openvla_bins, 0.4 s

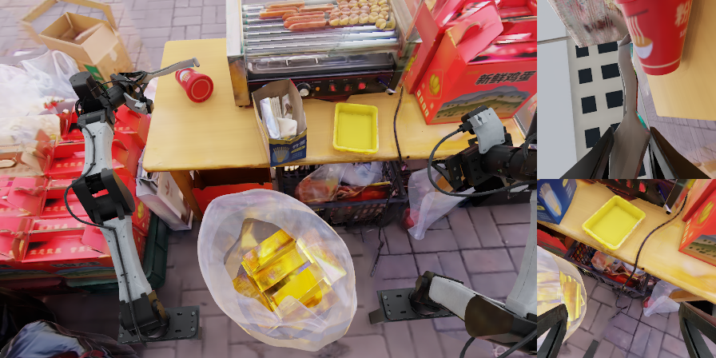R 402 -55 676, -24 -21 95, 88 -47 12, 97. L -393 -315 990, 57 -65 50, -17 50 85, 31. Camera 816, -2 -48 -88

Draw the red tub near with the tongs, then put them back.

128 128 128 128 128 128 254 125 121 130 129 110 105 0
